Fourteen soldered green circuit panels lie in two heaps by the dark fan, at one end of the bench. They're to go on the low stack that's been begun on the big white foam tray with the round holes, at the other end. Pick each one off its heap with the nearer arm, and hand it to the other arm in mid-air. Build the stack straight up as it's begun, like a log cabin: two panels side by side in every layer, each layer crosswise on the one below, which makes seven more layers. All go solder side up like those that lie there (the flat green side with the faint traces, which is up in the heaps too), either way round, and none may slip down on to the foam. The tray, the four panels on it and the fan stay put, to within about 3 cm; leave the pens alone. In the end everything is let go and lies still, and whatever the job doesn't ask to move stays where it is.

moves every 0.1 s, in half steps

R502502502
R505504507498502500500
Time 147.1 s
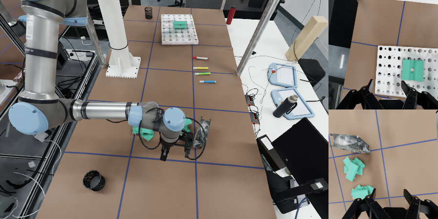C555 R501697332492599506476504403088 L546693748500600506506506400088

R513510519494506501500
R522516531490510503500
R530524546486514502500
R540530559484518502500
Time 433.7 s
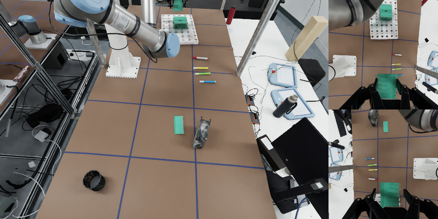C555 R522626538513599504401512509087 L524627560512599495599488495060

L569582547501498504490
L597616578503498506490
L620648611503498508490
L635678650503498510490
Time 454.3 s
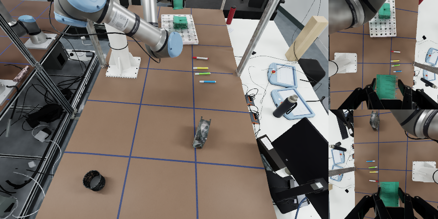C555 R522619529513599504401512508060 L524619551512599494599487493072

L497506494498498502500
L495506493498496502500
L495506493
L497506494
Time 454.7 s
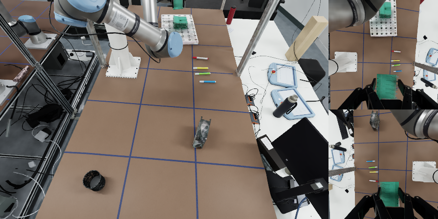C555 R522619529513599504401512508060 L524619551512599493599488494072

L497506494
L497504496
L497504496
L500502498
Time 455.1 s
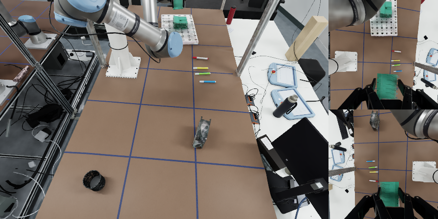C555 R522619529513599504401512508060 L523620550511599493599488495072

L500502498498500502460
L500502498498500502460
L500502498498500502460
hold
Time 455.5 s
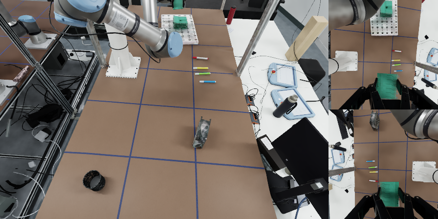C555 R522619529513599504401512508060 L523620550511599492599489495060

R500500500500502500528 L500500500500500500466
R500500500500502500528 L500500500500500500467
R500500502500502500528 L500498500500500500467
R500500502500502500528
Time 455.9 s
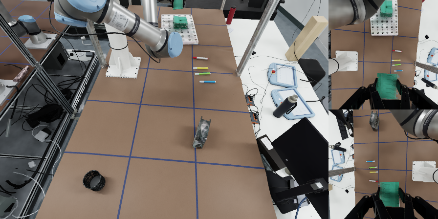C555 R522619529513599504401512509070 L523620550510599492599489495060

R500500502500500500526
R498500502500500500509
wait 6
L506506503
L521522509
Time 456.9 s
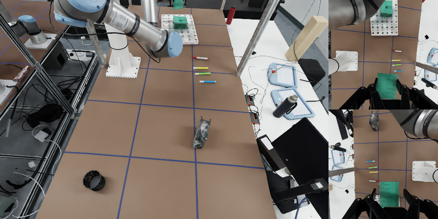C555 R522619529513599504401512509087 L523620550510599492599489495060

L547548522
L580580540502498500490
L611614564
L642646594502496502490
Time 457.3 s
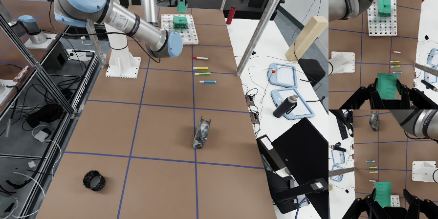C555 R522619529513599504401512509087 L532628554511599493599489495060

L662674630
L632642612
L638658645503496504490
L643674683
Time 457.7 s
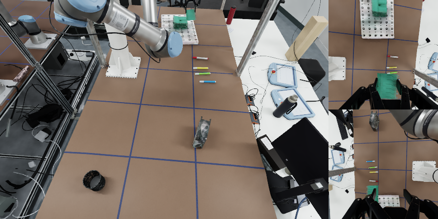C555 R522619529513599504401512509087 L547644565510599493599490496060

L613642656
L618664702500496502490
L583622656
L586644707
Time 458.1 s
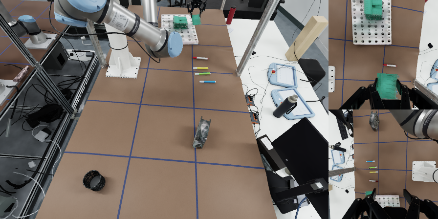C555 R522619529513599504401512509087 L563664589509599494600491498060

L562610663
L564636722498496502490
L543604674
L539628733
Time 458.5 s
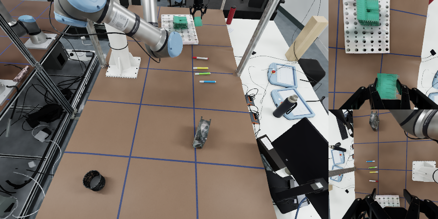C555 R522619529513599504401512509087 L571679611509599494600491499060

L524598684
L514618740498496502490
L507590687
L489606737
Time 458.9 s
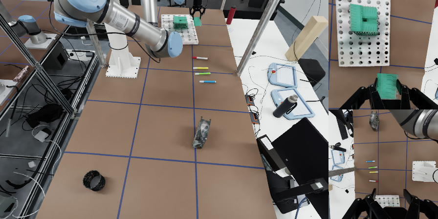C555 R522619529513599504401512509087 L574691636508599493600492501060

L486580683
L468594728496498503490
L446600759496496503490
L449580712
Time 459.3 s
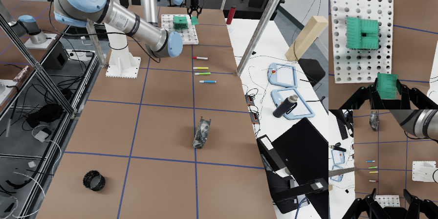C555 R522619529513599504401512509087 L571702662508599492600492502060

L431580727
L418574721496496501490
L409570714
L410560691
